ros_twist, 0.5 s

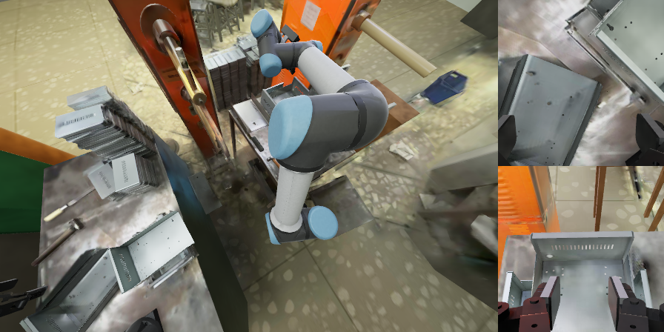R 654 -749 311, -6 -67 -74, -100 8 0, 36. L 328 410 326, 0 -2 -100, -66 -75 1, 85. Camera 151 -182 792, 31 -20 -93, -53 -85 0

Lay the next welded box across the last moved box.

right_twist: {linear: {x: -0.297, y: 0.112, z: 0.262}, angular: {x: 0.02, y: 0.00, z: -0.02}}
right_gripper: {position: 0.036}
left_twist: {linear: {x: 0.000, y: 0.000, z: 0.000}, angular: {x: 0.00, y: 0.00, z: 0.00}}
left_gripper: {position: 0.085}
